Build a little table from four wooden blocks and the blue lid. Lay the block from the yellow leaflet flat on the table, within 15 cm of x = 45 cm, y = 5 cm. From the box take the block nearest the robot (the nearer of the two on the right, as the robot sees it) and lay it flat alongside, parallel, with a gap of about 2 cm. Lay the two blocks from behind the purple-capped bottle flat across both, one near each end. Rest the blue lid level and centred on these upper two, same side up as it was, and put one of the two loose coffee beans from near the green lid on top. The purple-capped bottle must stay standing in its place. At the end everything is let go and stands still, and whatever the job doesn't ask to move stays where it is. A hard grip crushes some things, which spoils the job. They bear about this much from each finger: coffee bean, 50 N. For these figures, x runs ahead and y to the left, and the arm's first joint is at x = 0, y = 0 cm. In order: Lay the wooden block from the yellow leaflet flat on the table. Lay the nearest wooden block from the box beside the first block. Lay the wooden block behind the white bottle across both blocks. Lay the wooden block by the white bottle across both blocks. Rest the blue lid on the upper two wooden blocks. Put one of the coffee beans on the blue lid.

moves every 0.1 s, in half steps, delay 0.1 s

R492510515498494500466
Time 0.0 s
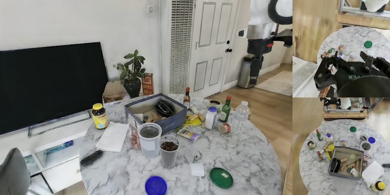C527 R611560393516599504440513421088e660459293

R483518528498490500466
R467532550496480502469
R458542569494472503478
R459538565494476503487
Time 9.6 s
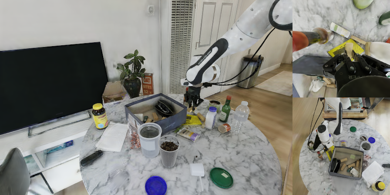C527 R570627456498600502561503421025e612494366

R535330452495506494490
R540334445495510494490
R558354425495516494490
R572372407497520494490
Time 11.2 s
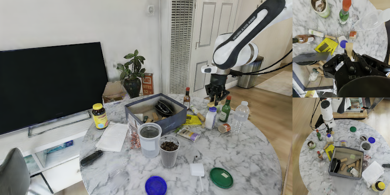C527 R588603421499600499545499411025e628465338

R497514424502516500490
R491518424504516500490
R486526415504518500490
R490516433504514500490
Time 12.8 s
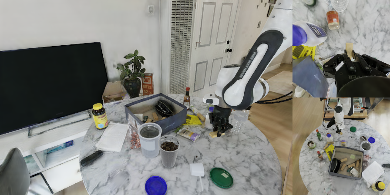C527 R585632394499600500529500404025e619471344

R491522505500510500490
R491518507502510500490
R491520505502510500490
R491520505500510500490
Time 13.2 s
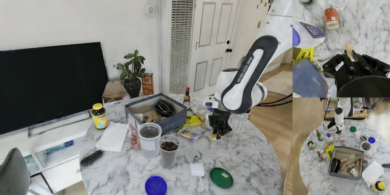C527 R585635394500600499528500404025e617473346

R493522505500510500490
R493516505500510500490
R493510507502510500490
R493506507502508500490
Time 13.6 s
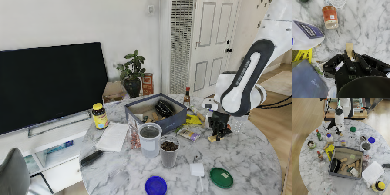C527 R585638394500600499527500404025e615475348

R493502505500508500490
R493500505500508500490
R493500505500508500490
R494500503500506500490
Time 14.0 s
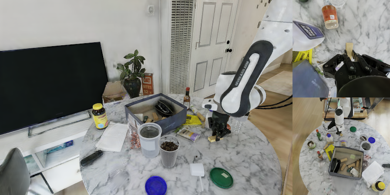C527 R584638394499600500526500403025e615475349

hold
hold
hold
R504500502
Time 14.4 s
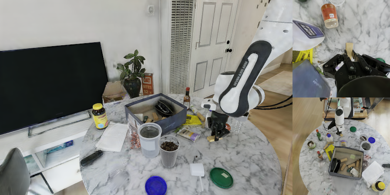C527 R583638394499600500524500403025e614476349

R504500502
hold
hold
hold
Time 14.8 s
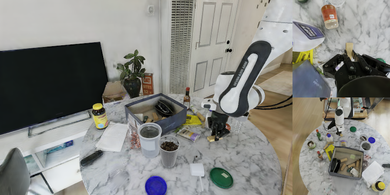C527 R583638394499600500523500403025e614476349

hold
R502510500
R502520500
R502526500
R500524502
R498522504
R497520506
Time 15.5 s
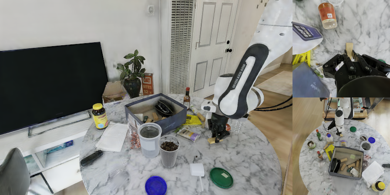C527 R584641394500600499524498403025e613477350

R497520506
R497518506
R496516504
R496512504
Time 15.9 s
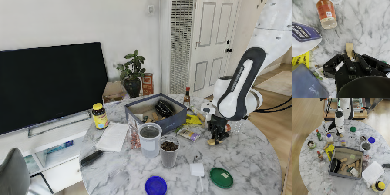C527 R584644394501600498524498403025e612479352

R496510504
R494506505
R494504505
R494502505
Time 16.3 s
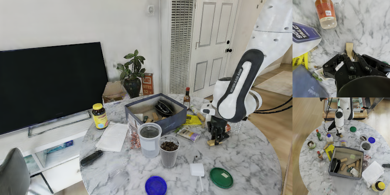C527 R584645394501600498524498403025e611480353

R496502504
R496502504
hold
hold
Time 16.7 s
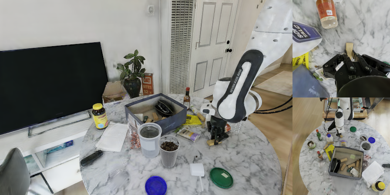C527 R584645394500600499524499403025e611481353

hold
hold
hold
hold
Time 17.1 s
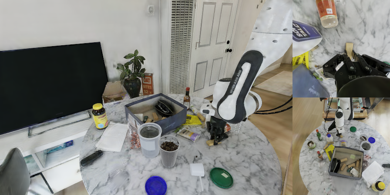C527 R583645394499600500524500403025e611481353

hold
hold
hold
hold
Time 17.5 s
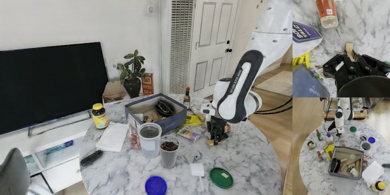C527 R584645395499600500523500403025e611481354

hold
hold
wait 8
R500498498500500500514
R500498498500500500510
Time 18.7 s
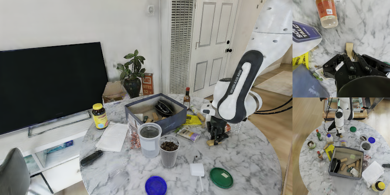C527 R584646394499600500524500403025e611481354

R500498498500500500510
hold
hold
hold
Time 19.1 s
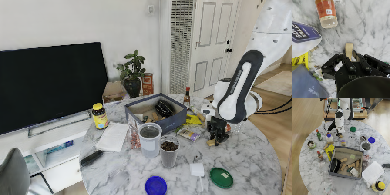C527 R584646394499600500524500403035e612481353

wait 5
R500478500
R500460500
R494428505500496500500
R491404505498494498500
R476382515498488496520
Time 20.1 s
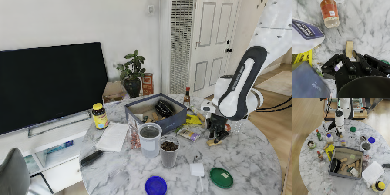C527 R582640395498600501525501403035e614477350

R461370527498486496520
R440374541498484496517
R424386555498484496508
R418414560498484496500
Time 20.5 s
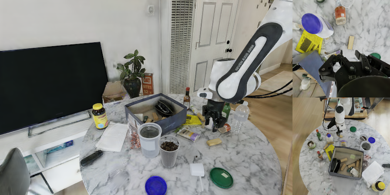C527 R577625399498600501530502405055e619469342

R418440558498484496500
R422460555496484496500
R422474557495484494500
R418484560495484494500
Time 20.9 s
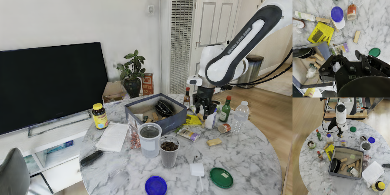C527 R565610408497600502538503408055e621467338

R415492564495486494500
R411500566495486494500
R409504567495484494500
R407506569495484494500
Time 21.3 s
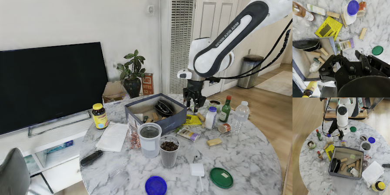C527 R554604415498600502544503410055e617470341

R407510569495484494500
R405514571495486494500
R405518571495486494500
R405530569495486494500
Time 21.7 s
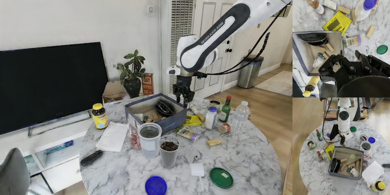C527 R544602423498600502550502413055e613475346

R405540569496486496500
R407548567498486496500
R415566564497486494500
R424578557497488494500
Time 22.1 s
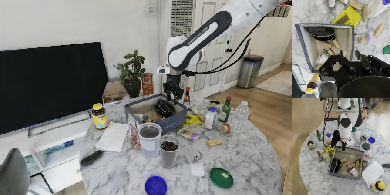C527 R531603432497600501555503417055e606485353

R435580548495488494500
R450582536495490494500
R463576526497492494500
R472568519498494496500
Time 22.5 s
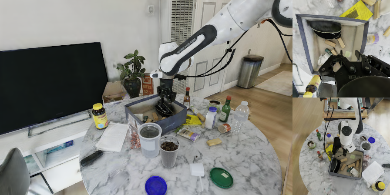C527 R523611438498600501559502420055e600495359

R477558513498494496500
R481546508498494496500
R485542506498496496500
R488542503498496496500
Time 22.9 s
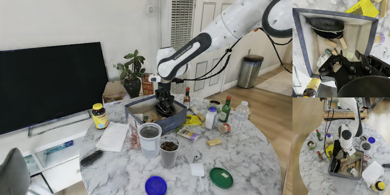C527 R521616440498600501561502421055e598501361

R490544501498496496500
R492546501498496496500
R490546501500496496500
R490540501
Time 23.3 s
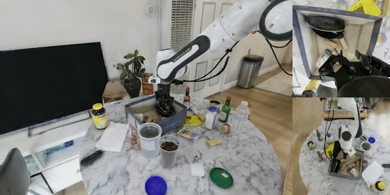C527 R521619440498600500561501421055e597503362

R490534501
R488530501
R488528503
R490528503
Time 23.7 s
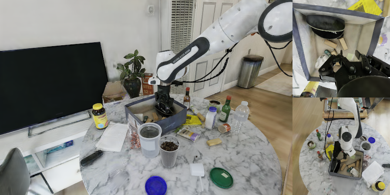C527 R521620440499600500562501421055e597504362

R490528503
R492526501
R494518503
R496508504
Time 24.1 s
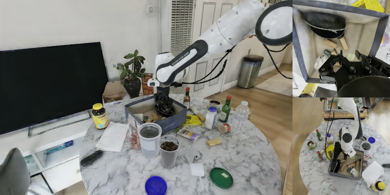C527 R520622440499600500562501422055e596506363

R500500504
R504494504
R506494499
R506496497
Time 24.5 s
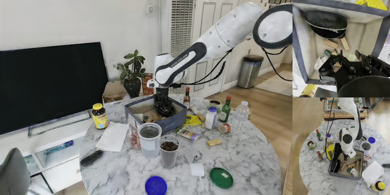C527 R519624441499600501562501422055e595508363

R506496495
R503496494
R503496494
R503496494
R504496496
R504496498
